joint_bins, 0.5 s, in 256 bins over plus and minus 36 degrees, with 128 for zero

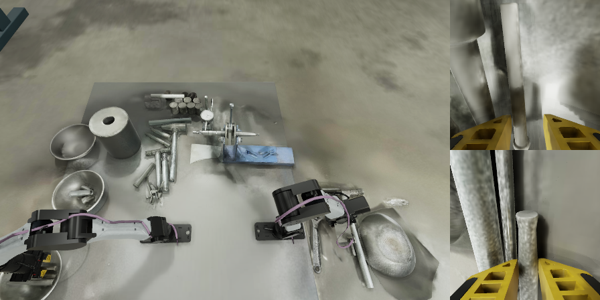R joints -81 72 24 -13 3 97, 34 -493 17, 2 -49 -87, -2 87 -49, 17. L joints 105 130 106 -67 0 17, -108 649 37, 0 -2 -100, 100 -4 0, 25. Camera -193 20 969, 52 -3 -85, -3 -100 2

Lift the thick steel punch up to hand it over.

127 119 132 114 127 128 0 128 128 128 128 127 128 67
